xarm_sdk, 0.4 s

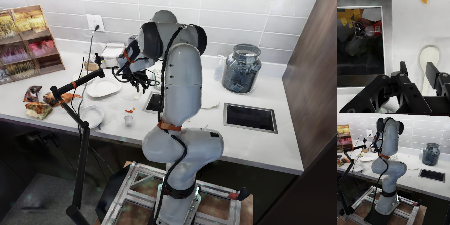R 507 377 66, 1 1 -100, -2 100 1, 34. Camera -397 -75 877, 68 21 -71, 29 -96 0
arm.set_servo_cartesian([507.5, 376.9, 66.4, 179.3, 0.8, -178.7])
arm.set_gripper_position(326)

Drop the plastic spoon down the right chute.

arm.set_servo_cartesian([538.4, 399.8, 65.3, 180.1, 0.0, -178.2])
arm.set_gripper_position(325)
